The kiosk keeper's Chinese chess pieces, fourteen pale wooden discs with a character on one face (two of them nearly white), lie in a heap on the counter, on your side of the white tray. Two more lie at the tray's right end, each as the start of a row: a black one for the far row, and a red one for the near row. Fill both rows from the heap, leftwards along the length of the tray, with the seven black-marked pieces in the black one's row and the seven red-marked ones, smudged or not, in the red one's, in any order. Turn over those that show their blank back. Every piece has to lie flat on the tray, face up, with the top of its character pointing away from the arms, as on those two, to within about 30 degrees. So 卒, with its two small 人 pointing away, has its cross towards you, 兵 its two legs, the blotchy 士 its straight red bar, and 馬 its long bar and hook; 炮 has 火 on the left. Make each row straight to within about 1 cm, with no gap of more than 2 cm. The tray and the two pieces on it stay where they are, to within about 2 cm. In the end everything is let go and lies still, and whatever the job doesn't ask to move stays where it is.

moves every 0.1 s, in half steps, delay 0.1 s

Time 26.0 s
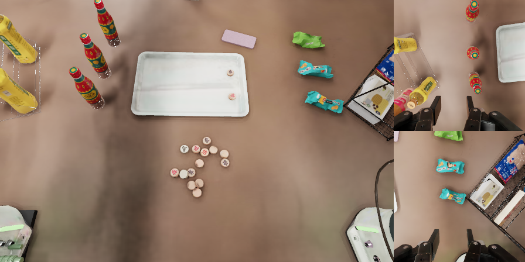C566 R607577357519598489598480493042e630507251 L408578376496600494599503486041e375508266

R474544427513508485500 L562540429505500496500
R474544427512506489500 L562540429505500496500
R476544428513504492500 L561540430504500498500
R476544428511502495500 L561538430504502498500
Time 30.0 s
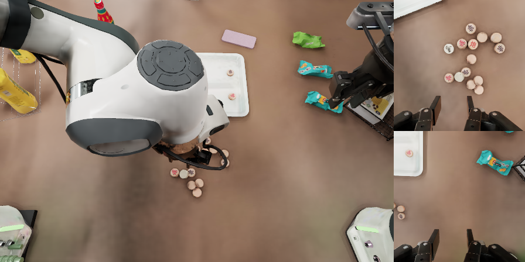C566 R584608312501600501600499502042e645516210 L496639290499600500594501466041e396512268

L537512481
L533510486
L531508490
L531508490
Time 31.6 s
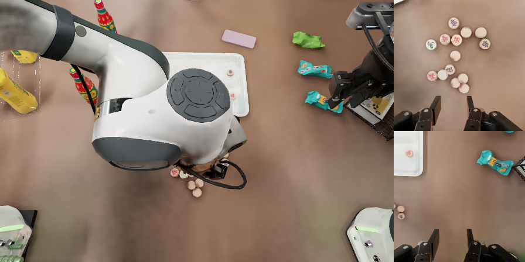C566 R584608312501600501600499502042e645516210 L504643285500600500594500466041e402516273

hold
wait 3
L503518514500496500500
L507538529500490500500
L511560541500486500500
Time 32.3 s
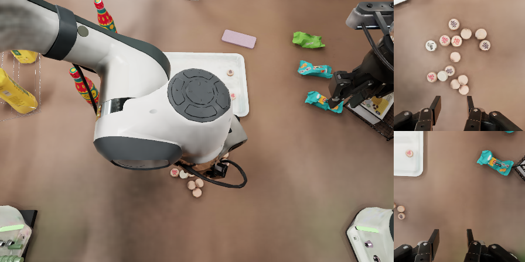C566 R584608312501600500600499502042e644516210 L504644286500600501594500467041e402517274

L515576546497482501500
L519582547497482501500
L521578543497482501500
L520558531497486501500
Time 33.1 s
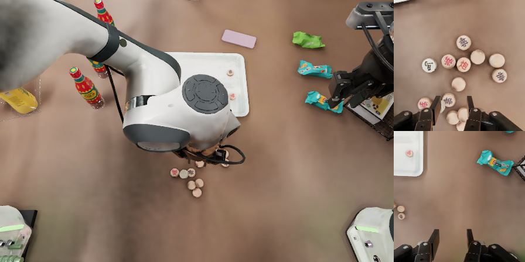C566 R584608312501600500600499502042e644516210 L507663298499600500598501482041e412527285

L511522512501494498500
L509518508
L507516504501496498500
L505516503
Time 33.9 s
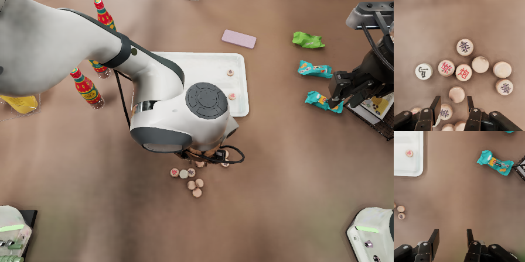C566 R584608312501600500600499502042e644516210 L507669299499600500599501485041e415530288

L505504503
L506500502
L506498502
L504496501
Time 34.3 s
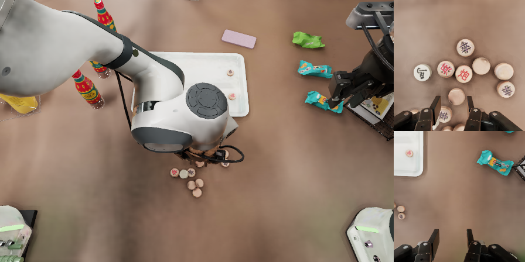C566 R584608312501600500600499502042e644516210 L507670299499600500599500486041e415531288

L503496502
L503498502
hold
hold
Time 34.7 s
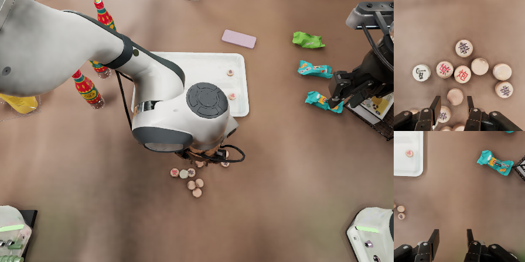C566 R584608313501600500600499502042e644516210 L508670300500600500599500486041e416531288

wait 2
R484492509493512507508 L501516498
R469486518487526515508 L501532498
R453480526480536523506 L501534498
R447478529476540525500 L502532497
R443478531473542525500 L503520499
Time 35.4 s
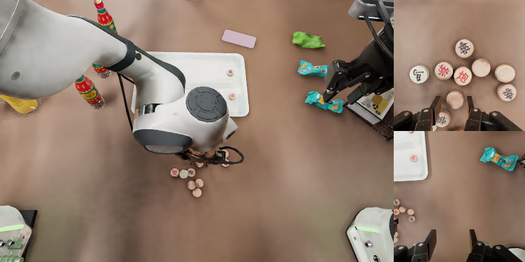C566 R581606315493600497599506491050e643514213 L508673300500600500599500486041e417533289

R443480531473544525500 L504510501
R440480532470544526500 L503502502
R441480530472544524500
R441480530472544524500
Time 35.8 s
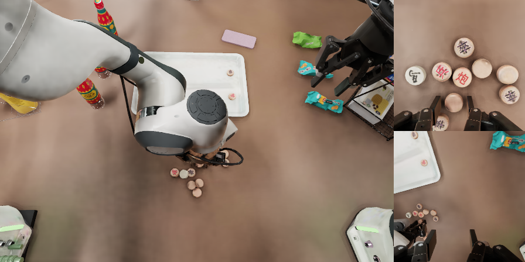C566 R572602321476596487592518466051e639510223 L508675300500600500599500486041e418534289

R441480530470544523500
R441482530470544523500
R441482530470544523500
R440484532469542525500 L500502500500500500460
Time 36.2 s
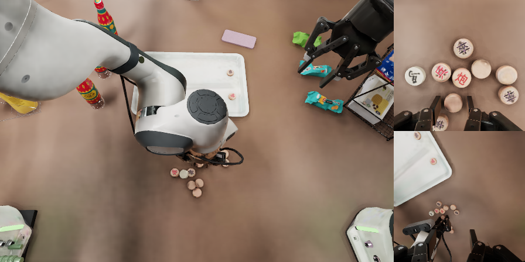C566 R564600325463591482582523447051e637508229 L508675300500600500599500486041e418534289

R442484533469542525500 L500502500500500500460
R442486536467542524500 L500502500500500500461
R441488537468542522500 L500500500500500500471
R440490539468542522500 L500500500500500500476
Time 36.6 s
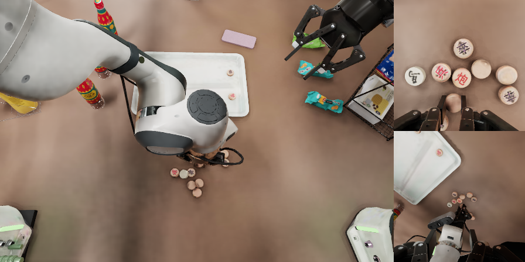C566 R555597330446581478564522426051e635507237 L508675300500600500599500486024e418534289

R440492539468542522500 L500502500500500500476
R440496542468542522500 L497486498500500500476
R442498543467542524500 L492470497
R442502543466542523500 L486444500495494497490
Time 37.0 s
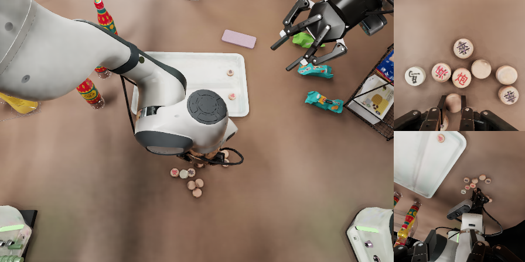C566 R547595334434572477549517414051e633507243 L508675300500600500599500486024e417534289

R443504546466540523500 L477418502490486491490
R443506546466540523500 L469400510483480486490
R441508545466538523500 L457392517479478481490
R442512543463536523500 L448392523478480478490
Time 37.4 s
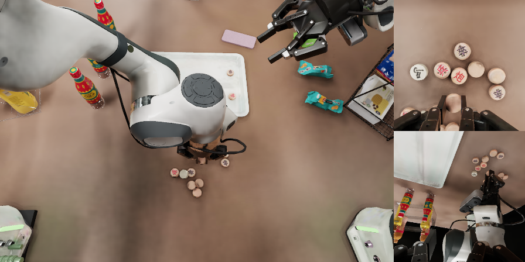C566 R538594340420556480528505404051e631507251 L509664302507600494600493497024e411529289

R443514541463536523500 L446396524480480477490
R443514541462534525500 L444402522481482475490
R443516541462532525500 L446404519483482474490
R442516540460530526500 L448408520485482473490
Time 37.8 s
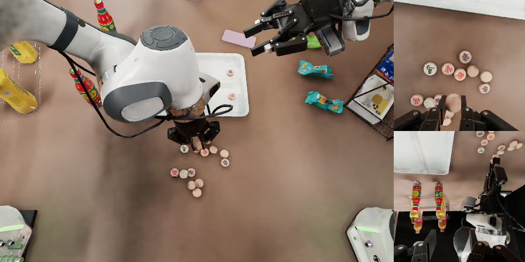C566 R531595346410540485513491401051e628508259 L506650307522596483597480513024e399521288

R441516537459528525500 L447410522487482472490
R442514533458526527500 L448414527490484472490
R441512530458524530500 L448418530493484471490
R442510529457520531500 L449422536494484469490
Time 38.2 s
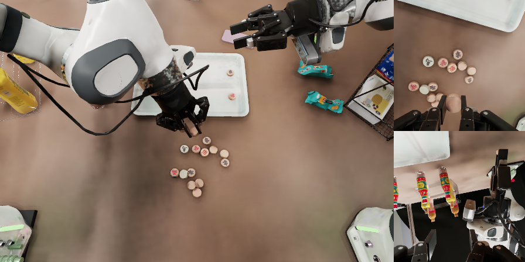C566 R522596352403523492502474403051e624510267 L503635312541589478590466527024e389515282

R441512527457518531500 L450428539496484471490
R438512524459516533500 L450434541497486469490
R434514519460514531500 L453436541497488469490
R432514507469508520500 L460440545499488466490
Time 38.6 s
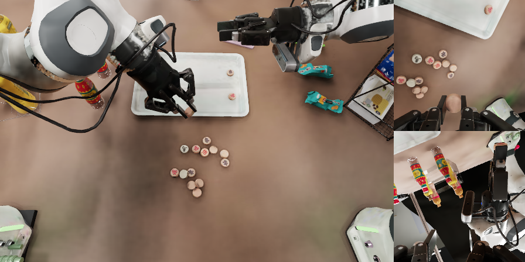C566 R515596356400504498500457410051e621513276 L500623321560577478578451539024e385510272

R434514501479504510500 L465440549500488461490
R451508498486502503500 L470446555501488460490
R468504498491500499500 L471448560501488455490
R483506496492502497500 L477452566501488452490
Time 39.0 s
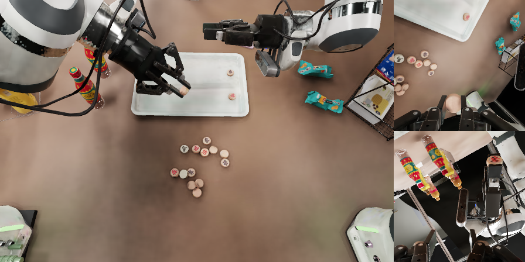C566 R507597356400498499502452412051e617515280 L498613330576563483562437547024e385509265

R492508497492502497500 L480454569503488449490
R493512496493502496500 L487458569504488447490
R494512494493502496500 L493460568504488445490
R494512494493502496500 L500462568505490443490
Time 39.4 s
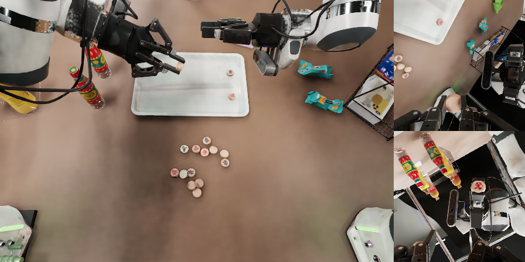C566 R507596357400498499502452413051e617515281 L496607341588546489544426551024e383509267

R496512495495502497500 L504464565505490443490
R498508496 L506470552504492455490
R501506498 L514470548507494457490
R503504499 L517468543508494460490
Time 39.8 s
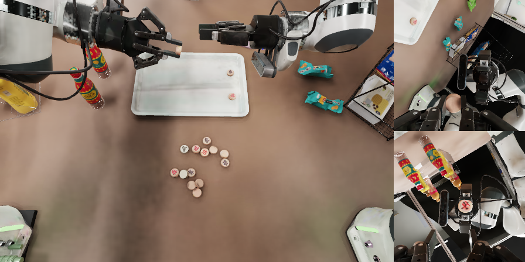C566 R506598356400499499501449414051e617515281 L495603350597523495523418553024e378512279

R504502498 L519468539508492462490
L515470534506492466490
L517476526506494473490
L518480519507494478490
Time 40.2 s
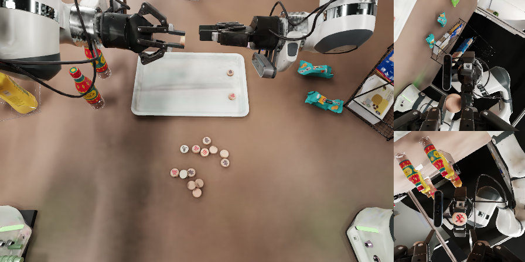C566 R506598356400499500501449414051e617515281 L498601354599511497511416553024e375515287

R503496499 L522482515508496481490
R503496499 L522482510508496484490
R503496499 L524482507508496484490
R503496499 L522484507507496486490
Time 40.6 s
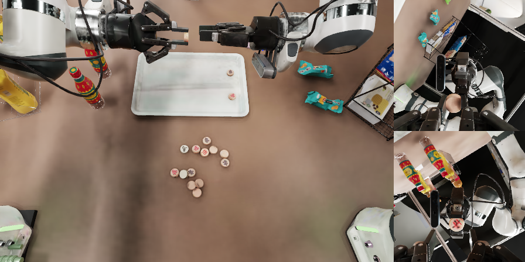C566 R506598356400499500501449414051e617515281 L500600355600505498505415552024e373517292

R503496499 L516486506506496487490
R503496499 L510486507507496490490
R503496499 L506486506507496493490
L503486507507496493490
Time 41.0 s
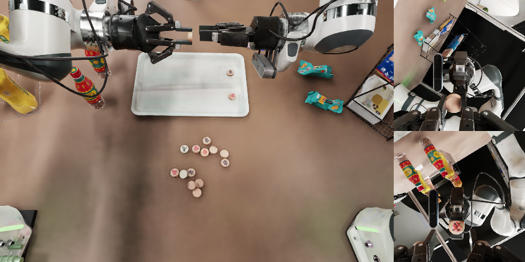C566 R506598356400499500501449414051e617515280 L502600355600503498504415552024e373518294

L504486505507496493490
L504488505507496493490
L503490502506498494490
L502494501
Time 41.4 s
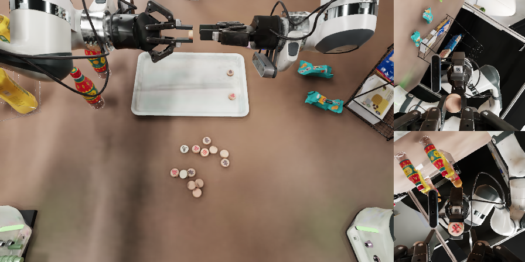C566 R506598356400499500500449414051e617515280 L502599356600501499501414551024e373519294

hold
hold
hold
hold
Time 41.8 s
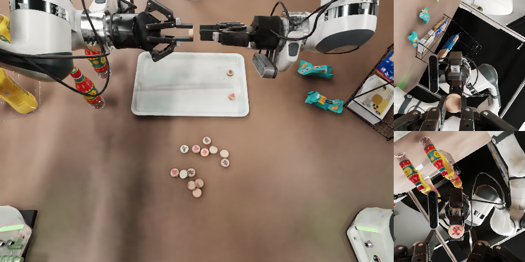C566 R506598356400499500500449414051e617515280 L502598356600500500500413549024e373519294

hold
R489500498
R481498497
R475498495
R469498496
R466500497
R473500501
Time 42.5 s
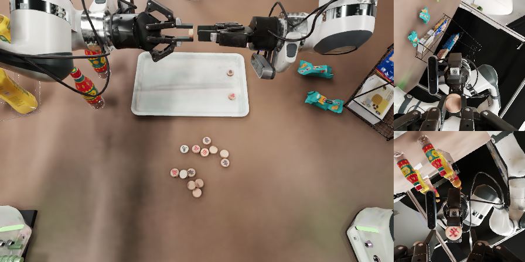C566 R504597355400499499501449414051e616515280 L502598356600500500500413549024e373519294

R471502504
R470504509
R472504510
R474506509
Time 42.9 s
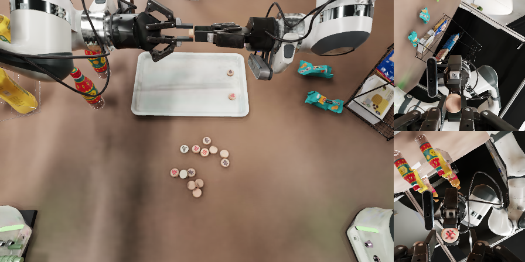C566 R503596354400498499502449414051e616515280 L502598356600500500500413549024e373519294

R479508510
R481508511
R482508509
R487508508
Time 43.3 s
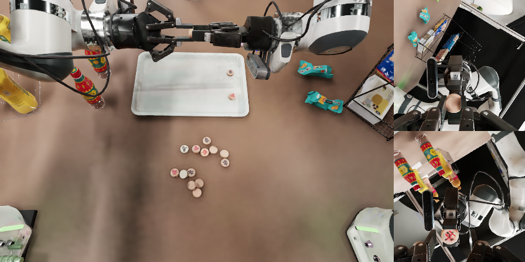C566 R501596354400499500501450414051e615515280 L502598356600500500500413549024e373519294

R491508506
R497504505
hold
R503498499500500500460
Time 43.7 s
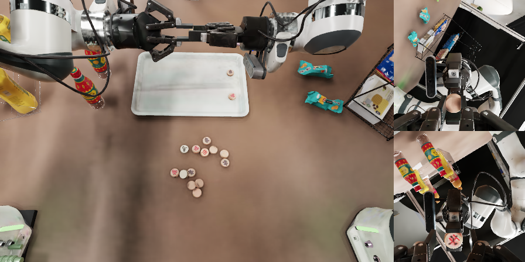C566 R500598355400499500501449414051e614516281 L502598356600500500500413549024e373519294

R501498498501500498460
R502498497501500498460
R502498497500500500462
R502496497500500500471
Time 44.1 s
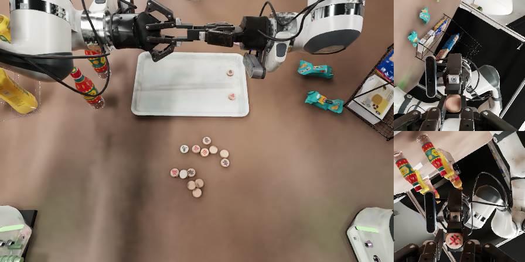C566 R499598355400499500500449414024e614516281 L502599357600500500500413550024e373519294

R504498498500500500477 L502498497
R504498498500500500477 L502498497
R504498498500500500477 L502498497
R504498498 L502498497
R504498498 L502498497
R504498498 L502498497
R504498498 L502498497
R504498498 L502498497
R504498498
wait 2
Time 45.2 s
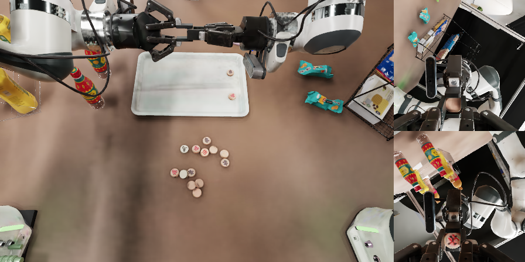C566 R500598355400500500500449414024e614516281 L502598356600500500500413550023e373519294

hold
hold
hold
L498500499499500502518
L498500499499500502518
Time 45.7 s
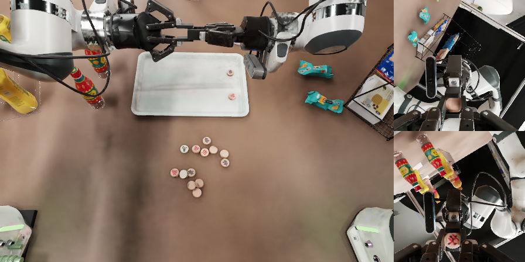C566 R500597355400500500500449414024e615516281 L503598356600500499500413549023e373519294

L497500501499500502518
L496500502500498500511
R512500501 L478502504
R524500500 L463502504
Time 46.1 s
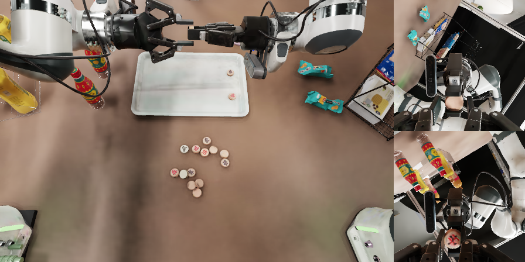C566 R500597355400500500500450414024e615516281 L503598356600500499500413550041e373518294

R542502499508498496490 L441506501504500505500
R555504494516494491490 L426508496508504510500
R561508488528490483490 L431522477514510522500
R563510485536486479490 L442536461522516532500
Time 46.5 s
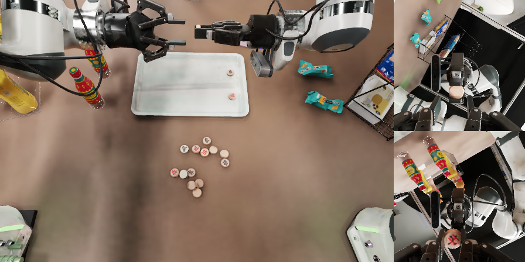C566 R506598357400503500499455411024e617515279 L496599356600503498504412547041e372517291

R559516484541484475490 L459546446528520538500
R556520485545484472490 L470554441531524540500
R555524486548482472490 L479560442533524541500
R555528486548480472490 L485564444533524541500
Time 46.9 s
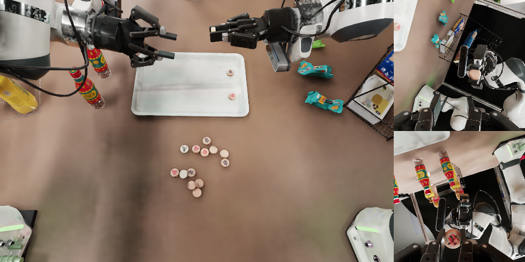C566 R514600356401515495501472404024e620513276 L492605349598519489521409535041e374514285

R555530486547478474490 L490566443532526538500
R556530489546476475490 L493568442532528538500
R556532489546474475490 L492568444533530537500
R554532491544474477490 L492568444533530534500
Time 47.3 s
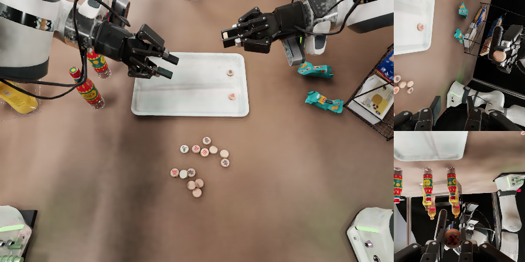C566 R522603355405529490509495401024e622511273 L492613340590539479542411515041e378512280

R554532491546472478490 L492568444533530534500
R554532491546470478490 L493570442531532533500
R554532491545470480490 L493570440531532533500
R553532492543468479490 L493568440532534531500
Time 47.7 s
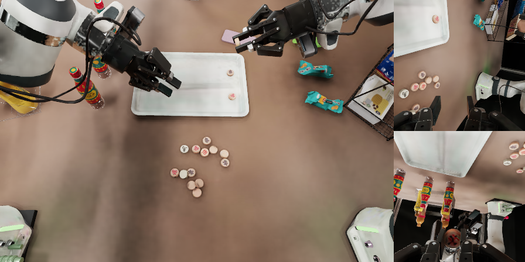C566 R530607355410542486523517404024e624511271 L492623331578556472557418493041e381512279

R553534492542466480490 L493568440530534530500
R553536492542466480490 L491570438530534530500
R549538495541464482490 L491570438530534530500
R548542496541462482490 L492572437529536529500
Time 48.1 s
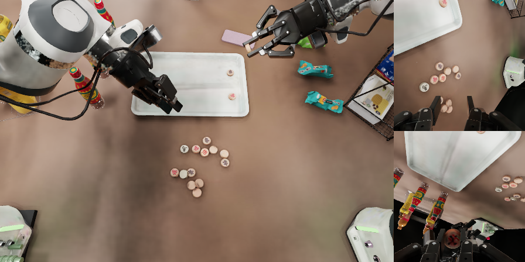C566 R538612354418555482542535416024e625510270 L491633321560574470566433466041e384512277

R543546497540462484490 L492572437529536529500
R539550500540460484490 L494574438527534528500
R531556501540460484490 L494576438527534528500
R522562503538458482490 L493578440527534528500
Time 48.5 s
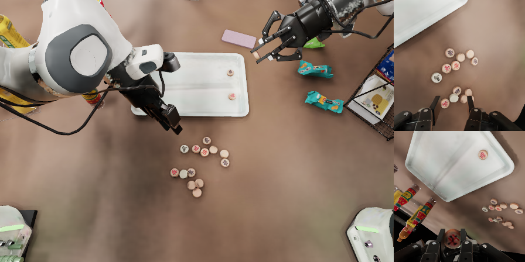C566 R544617354426565480559547434024e625510270 L490642311541587473567451444041e387512276

R509570504537456484490 L493580440527532528500
R496574502536456483490 L494580441527532528500
R484574506534454485490 L494582441529530529500
R474572509534452485490 L496582442529530529500
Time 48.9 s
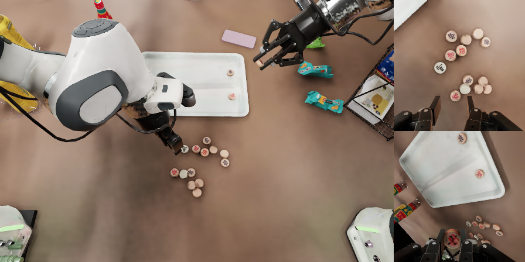C566 R547625353435574480573552456024e623511272 L489651301522596482562472427041e393514276

R468568512534452485490 L496584445529528529500
R464566517533452484490 L495586446529528529500
R460564516532450485490 L499582463522522525500
R457562517531450487490 L501580477515516520500
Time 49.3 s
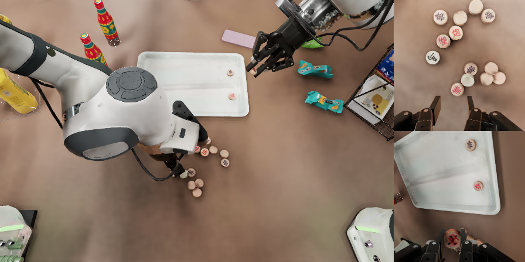C566 R544632354445581480583552480024e620513275 L488660293508600495554492416041e399516276

R454560518529448486490 L499560494507510514500
R454560518529448486490 L497544505502506511500
R452558518529448486490 L496530509500502507500
R451558520526448486490 L494522508500502507500
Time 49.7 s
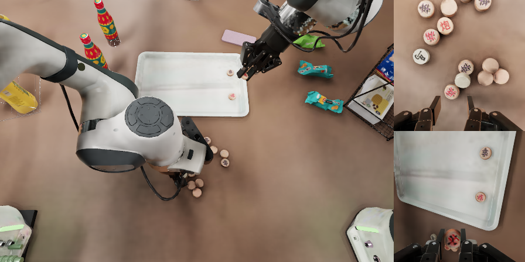C566 R539639355455587481588547508024e615515279 L489666291503600500550499414041e405519277

R449558519526448486490 L495520504498502506500
R451558520526448486490 L494518501498502506500
R451560520524446485490 L496518499
R450560517523446487490 L498514499
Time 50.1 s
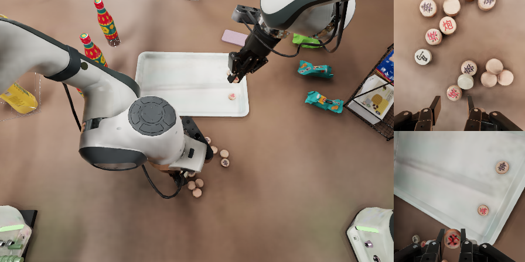C566 R533646356468593484585536538024e610519283 L489668292501600500550500413041e406520278

R450560517522446486490 L498508499
R452560518522446486490
R452562518520446485490
R451562520520446485490
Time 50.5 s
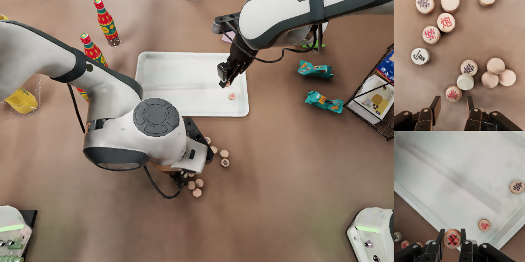C566 R527652357478597488575525562024e604523287 L489669291500600499550499413041e407521279

R452564521520446485490
R455564520519444482490
R461568522519444482490
R463568523518444481490
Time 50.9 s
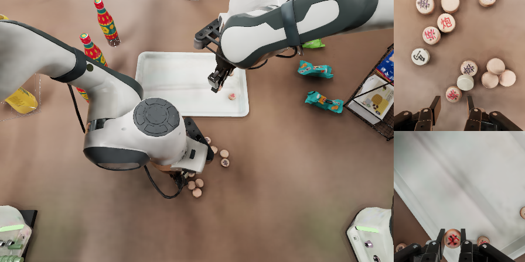C566 R522658357489599493558512581024e598528289 L489669291500600499550499413041e407521279

R473568523517448482490
R483566522514454483490
R489560519513462485490
R497552519508474488490
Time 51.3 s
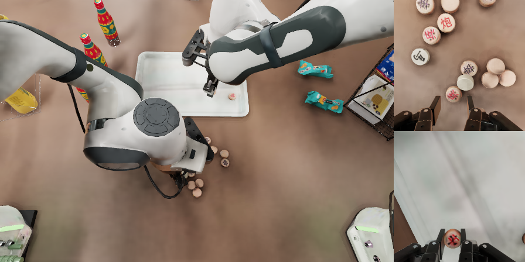C566 R519666358497600498539503592024e593532291 L489669291500600499550499413041e407521279

R500542517504482493490
R503536517503488495490
R504534515504490498490
R507534512502492497490
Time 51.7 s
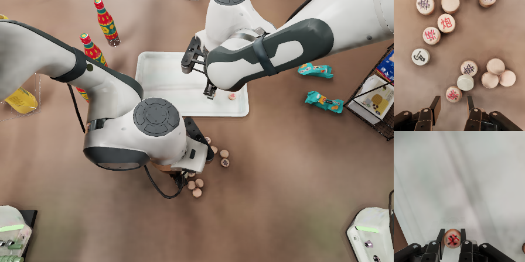C566 R520669359499600499535501594024e591534292 L489669292500600500550499413041e407521279

R506534509502492497490
R504530508502448497490
R503526507504402498490
R499522504501414498490
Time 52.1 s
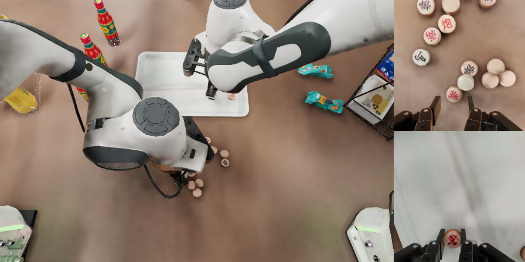C566 R521671360500600501517499599024e591535293 L489669292500600500550500413041e407520279

R498520503500444500490
R498518503500472500490
R494518501500484500490
R494518498500488500490
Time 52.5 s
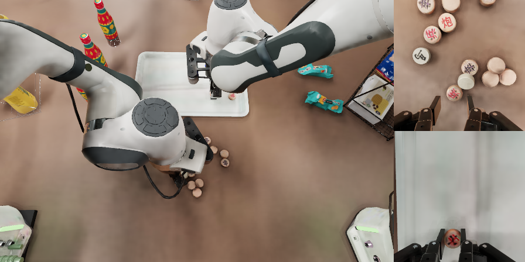C566 R522671360500600501497499600024e593536295 L488669292500600500550500413041e407520278

R494518498500490500490
R496518502500494500490
R498512503
R497506505
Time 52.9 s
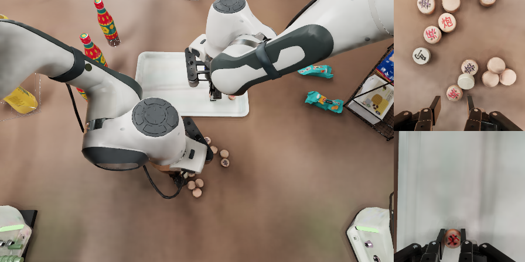C566 R521673360500600501493499600024e592536295 L488669292500600500550500413041e407520278

R497500505
R496498502
hold
hold
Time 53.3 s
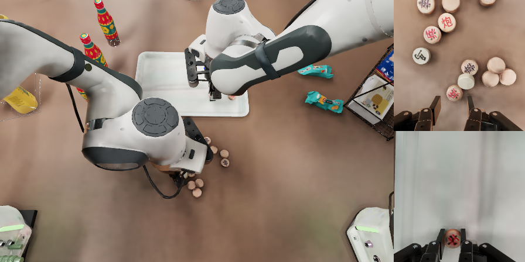C566 R521673360500600501492499600024e592537296 L488669292500600500550500413041e407520278

hold
R503500499498454499490
R503500499498408499490
R503500499498374499490
R504500501498360499490
